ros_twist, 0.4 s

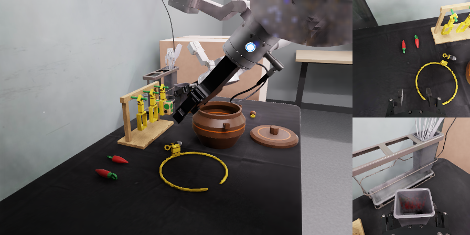R 675 -184 92, 76 -44 -47, -50 -86 0, 69. L 453 285 202, 64 -7 -76, -11 -99 0, 49. Camera 275 695 364, 42 -83 -37, -90 -44 -2

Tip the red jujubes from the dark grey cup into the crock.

right_twist: {linear: {x: 0.007, y: -0.003, z: -0.008}, angular: {x: 0.00, y: 0.00, z: 0.01}}
right_gripper: {position: 0.029}
left_twist: {linear: {x: 0.000, y: 0.000, z: 0.000}, angular: {x: 0.00, y: 0.00, z: 0.00}}
left_gripper: {position: 0.049}
